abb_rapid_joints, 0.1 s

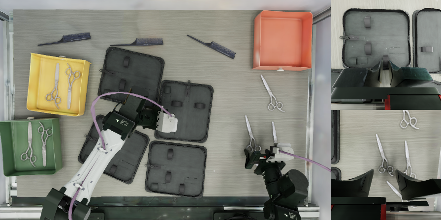R joints -17 67 24 -4 -12 -11, 274 -358 48, 70 0 -72, -1 -100 -1, 68. L joints -28 131 95 -31 46 59, 394 -14 23, -10 -77 -63, -99 11 2, 18. Camera 450 -5 844, -3 -2 -100, 1 -100 2
T_ROB_R: MoveAbsJ [-16.8,67.1,24.2,-4.0,-11.7,-11.2], vmax, fine, tool0;
T_ROB_R: g_MoveTo 68.4;
T_ROB_L: MoveAbsJ [-28.3,131.4,95.2,-31.0,46.1,59.0], vmax, fine, tool0;
T_ROB_L: g_MoveTo 18.0;

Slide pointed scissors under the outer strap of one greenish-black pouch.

T_ROB_R: g_MoveTo 69.3;
T_ROB_L: MoveAbsJ [-29.8,133.7,100.0,-30.3,45.0,55.1], vmax, fine, tool0;
T_ROB_L: g_MoveTo 11.7;
